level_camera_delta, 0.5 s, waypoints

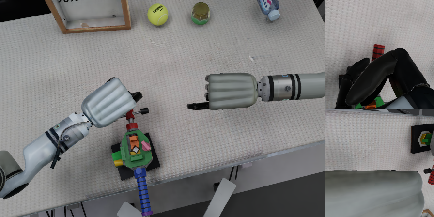R 121 650 238, -25 97 -6, -94 -26 -21, 96, tips -23 71 131, -31 156 135, -29 87 77, -41 86 60, -60 81 54. L -94 651 245, 24 94 25, 87 -32 37, 34, tips 18 93 114, 42 120 139, 36 84 80, 49 85 63, 64 81 53. Camera 770, 0 95 32, 100 0 0

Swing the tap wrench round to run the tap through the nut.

R500500500500500500503t500500500i500499500 L428458487501499502508t500500500i500499500l500500500
